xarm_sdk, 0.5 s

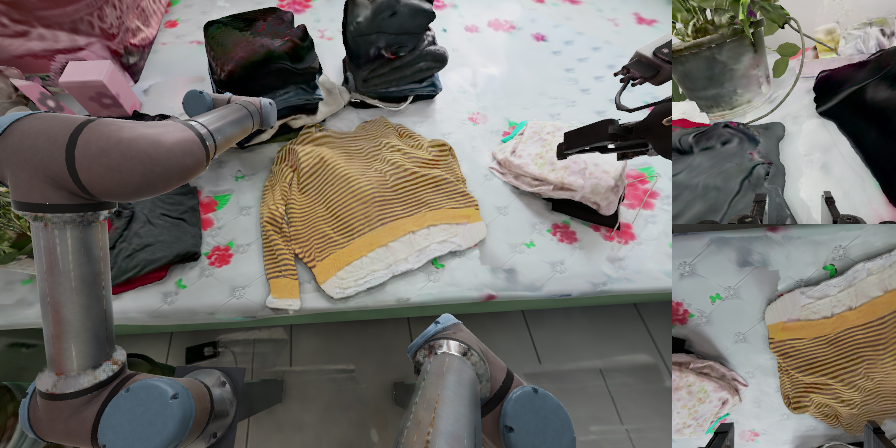R 374 -373 420, 48 1 -88, 1 100 2, 88. L 621 554 44, -45 77 -46, 89 38 -24, 40. Camera 66 4 756, 47 1 -88, 2 -100 -1
right.set_servo_cartesian([374.5, -372.6, 420.1, 178.9, 28.5, 178.9])
right.set_gripper_position(850)
left.set_servo_cartesian([620.7, 553.6, 44.4, -152.2, -58.7, 88.8])
left.set_gripper_position(389)

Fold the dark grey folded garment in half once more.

left.set_servo_cartesian([620.8, 553.5, 44.5, -152.2, -58.8, 88.7])
left.set_gripper_position(5)
